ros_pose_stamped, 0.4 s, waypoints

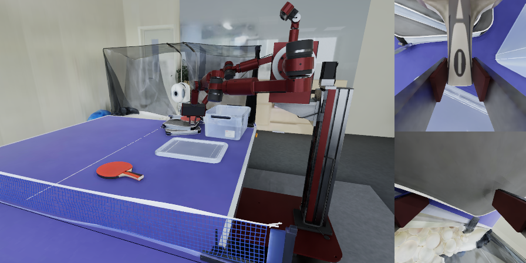R 712 -480 48, 51 35 -79, 52 60 61, 92. L 581 -117 108, 20 -30 -93, -90 -43 -5, 30. Camera 89 1238 482, 31 -91 -29, -95 -32 0
right_pose: {position: {x: 0.7117, y: -0.4805, z: 0.0480}, orientation: {x: 0.352, y: 0.877, z: 0.273, w: 0.180}}
right_gripper: {position: 0.0920}
left_pose: {position: {x: 0.5811, y: -0.1174, z: 0.1083}, orientation: {x: 0.827, y: -0.531, z: 0.167, w: 0.076}}
left_gripper: {position: 0.0299}

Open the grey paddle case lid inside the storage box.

right_pose: {position: {x: 0.7117, y: -0.4771, z: 0.0479}, orientation: {x: 0.353, y: 0.875, z: 0.277, w: 0.182}}
left_pose: {position: {x: 0.5803, y: -0.1175, z: 0.1087}, orientation: {x: 0.828, y: -0.528, z: 0.170, w: 0.077}}
left_gripper: {position: 0.0000}
